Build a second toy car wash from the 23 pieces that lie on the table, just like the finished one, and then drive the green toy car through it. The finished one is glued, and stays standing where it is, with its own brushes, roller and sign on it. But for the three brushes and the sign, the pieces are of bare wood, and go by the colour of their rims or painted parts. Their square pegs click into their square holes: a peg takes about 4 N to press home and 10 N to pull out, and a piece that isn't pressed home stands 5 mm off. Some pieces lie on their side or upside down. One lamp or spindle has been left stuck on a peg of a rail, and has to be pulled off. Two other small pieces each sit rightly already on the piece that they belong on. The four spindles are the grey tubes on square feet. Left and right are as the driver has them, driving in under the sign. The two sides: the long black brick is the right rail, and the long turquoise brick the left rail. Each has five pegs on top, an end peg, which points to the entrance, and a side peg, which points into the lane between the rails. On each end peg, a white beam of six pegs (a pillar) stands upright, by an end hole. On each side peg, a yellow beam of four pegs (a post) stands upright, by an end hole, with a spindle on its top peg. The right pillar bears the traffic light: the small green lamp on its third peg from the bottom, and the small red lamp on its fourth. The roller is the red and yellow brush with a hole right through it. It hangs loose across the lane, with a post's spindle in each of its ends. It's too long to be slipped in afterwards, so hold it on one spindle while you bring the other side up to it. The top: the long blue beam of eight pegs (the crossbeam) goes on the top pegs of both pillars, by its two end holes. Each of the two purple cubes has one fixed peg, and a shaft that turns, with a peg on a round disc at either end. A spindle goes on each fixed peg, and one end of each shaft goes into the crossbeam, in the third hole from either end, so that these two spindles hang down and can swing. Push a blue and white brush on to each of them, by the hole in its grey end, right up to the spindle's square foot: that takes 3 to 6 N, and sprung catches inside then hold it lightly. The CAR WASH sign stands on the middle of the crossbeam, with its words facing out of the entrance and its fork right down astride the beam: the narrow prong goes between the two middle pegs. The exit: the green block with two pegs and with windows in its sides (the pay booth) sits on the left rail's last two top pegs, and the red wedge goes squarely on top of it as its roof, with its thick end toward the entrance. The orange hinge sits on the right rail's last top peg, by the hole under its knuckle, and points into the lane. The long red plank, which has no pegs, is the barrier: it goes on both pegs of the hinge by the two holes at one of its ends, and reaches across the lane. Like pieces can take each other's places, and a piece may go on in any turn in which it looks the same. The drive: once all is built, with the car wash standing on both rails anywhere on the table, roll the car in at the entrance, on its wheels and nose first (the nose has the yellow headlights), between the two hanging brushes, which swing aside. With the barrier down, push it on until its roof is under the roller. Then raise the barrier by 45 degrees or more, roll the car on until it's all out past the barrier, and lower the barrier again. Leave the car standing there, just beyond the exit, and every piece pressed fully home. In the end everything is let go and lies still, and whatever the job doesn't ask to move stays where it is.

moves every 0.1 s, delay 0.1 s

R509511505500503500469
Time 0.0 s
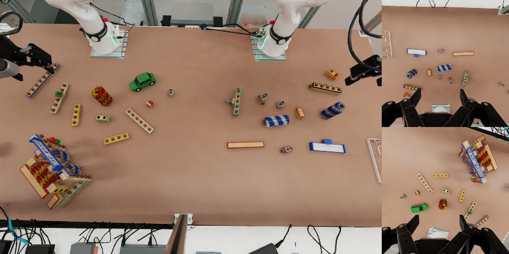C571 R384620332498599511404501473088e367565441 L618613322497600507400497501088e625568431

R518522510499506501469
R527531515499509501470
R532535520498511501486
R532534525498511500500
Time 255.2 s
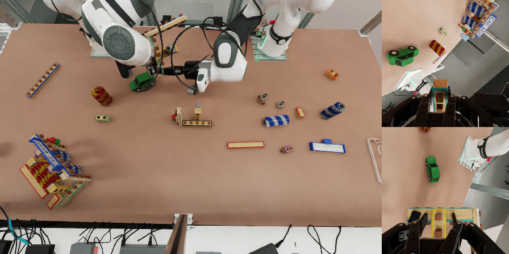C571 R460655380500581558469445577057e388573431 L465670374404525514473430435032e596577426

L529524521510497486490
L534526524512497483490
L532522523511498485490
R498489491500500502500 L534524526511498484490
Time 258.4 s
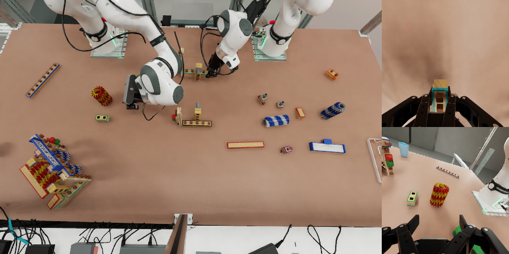C571 R414701362418550529516471594088e414596419 L523727409467594502497501400032e593573440

R469520511489498516500 L500524502
R467522513488497516500 L496517501
R467522512487496516500 L495512501
R469520511488496515500 L495508500
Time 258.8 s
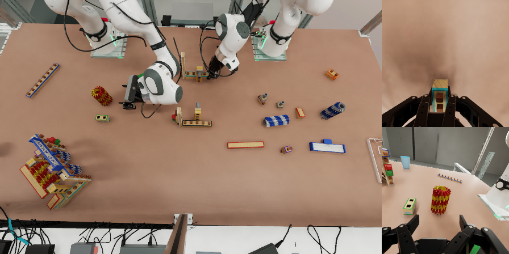C571 R406709365411540521515484597088e418599421 L524731409469595502499501400032e590575438

R470517509489496513500 L496506500
R473513506490497511500 L497505501
R476510503491497510500 L498505501
R479507501492498508500e514509512 L498505501
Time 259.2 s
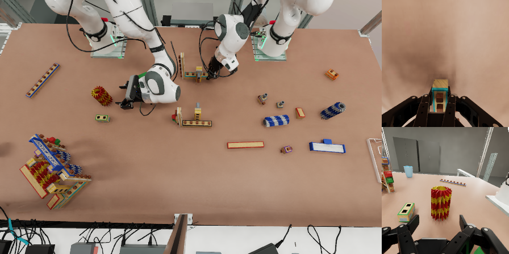C571 R399715368406530514512493599088e421602422 L524732409469595502498501400032e589576437

R483504501494499506500e515508514 L498505501
R485501501495499505500 L499503500
R487500503496500503500
R488500505497501501500
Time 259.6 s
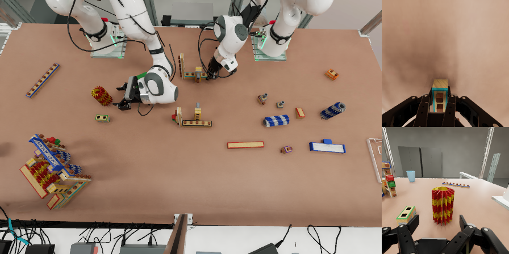C571 R395717367404526510509497600088e424604424 L523733410469595503497502400032e588576436

R486500505497502501500
R485500505497503500500e506499512
R487499505497502500500e508499514
R491498506498502500500
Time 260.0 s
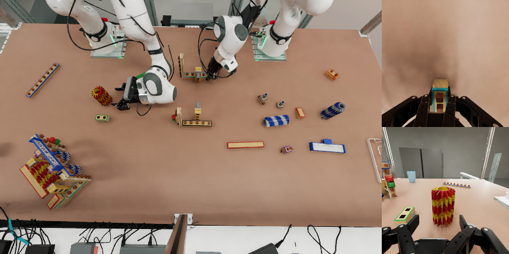C571 R392717366404526509509499600088e425605425 L523733409469595502498502400032e588577436

R495498507
R497499508
R496500507500503500500
R495500506500503500500
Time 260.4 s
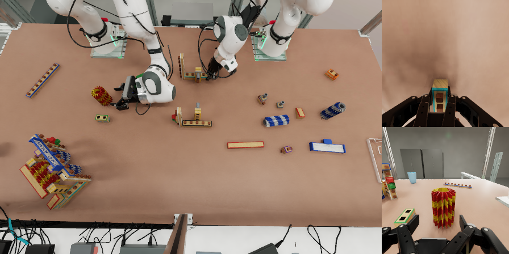C571 R392717367404526509509500600088e426604427 L523733409469595502498502400032e588577436

R496499504
R498499503
R500500502
hold
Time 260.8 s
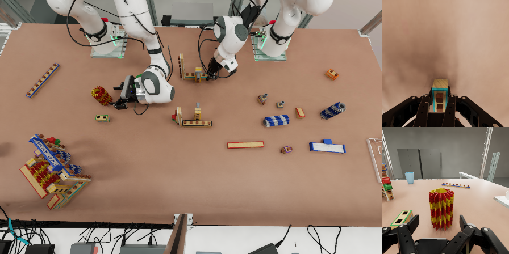C571 R391717368404526511511500599088e426605428 L523733409469595502498502400032e588577436

hold
hold
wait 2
R491503501
R483506502
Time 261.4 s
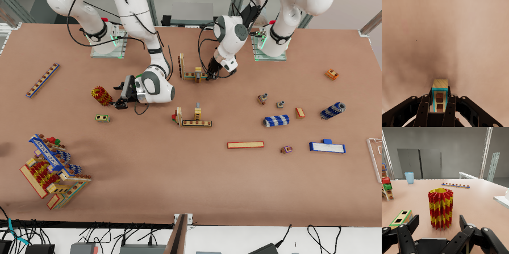C571 R391717368404526510511500599088e427605428 L523733409469595502498501400032e588577436

R476508502
R473507503 L501500502
R480504501e504501506 L501501502
R483503500e505501508 L501501502
